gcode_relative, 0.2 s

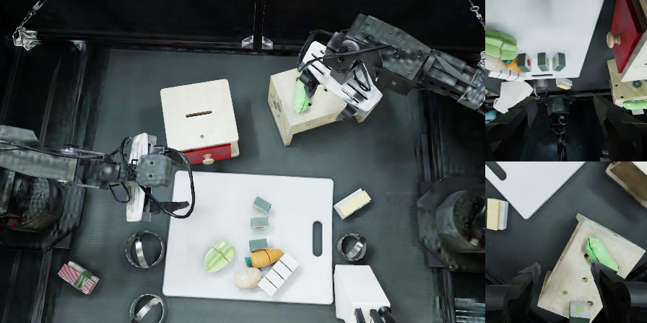R 187 -133 204, 0 -1 -100, 67 74 0, 61. L 25 128 165, 6 -75 -66, 100 2 7, 61. Camera -150 17 903, 29 0 -96, 5 -100 1

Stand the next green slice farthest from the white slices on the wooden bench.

T1 G91 G1 X-34.2 Y21.1 Z-32.8 A0.2 B0.0 C3.3 S61.4
